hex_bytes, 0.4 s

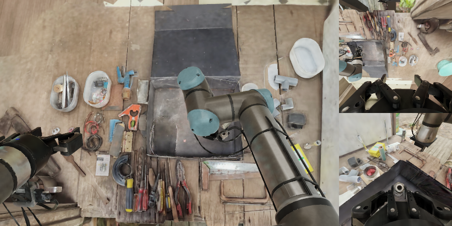R 108 970 165, 36 85 -38, -72 0 -69, 31. L -306 591 114, 1 86 50, -100 0 2, 87. Camera 1029, -8 97 25, 100 9 0

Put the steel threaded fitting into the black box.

7F480F7F380080080078D80080080080080080000B
